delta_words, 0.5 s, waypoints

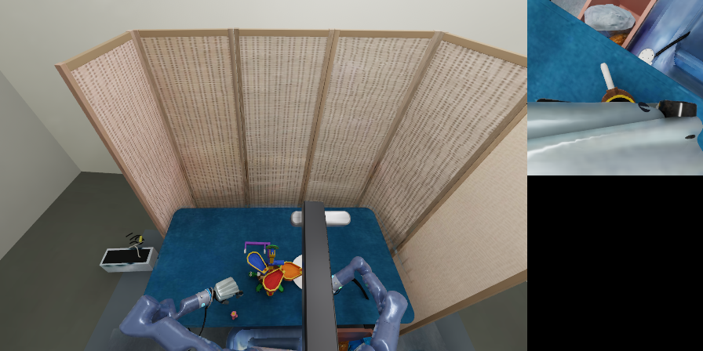R 260 1231 320, 31 95 -11, -80 19 -56, 34, tips -34 83 130, -32 138 133, -28 83 92, -42 84 79, -72 97 93. L -152 1191 332, 19 94 -27, 87 -3 49, 38, tips 18 79 125, 15 138 128, 15 85 84, 29 85 71, 58 99 87. Camera 1302, 0 72 70, 100 0 0

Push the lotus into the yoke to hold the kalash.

R right 0 tipaway 0 close 34t500500500i500500500 L left 6 down 62 near 32 tipnear 9 ccw 4 tipright 3 open 7t500501500l500500500
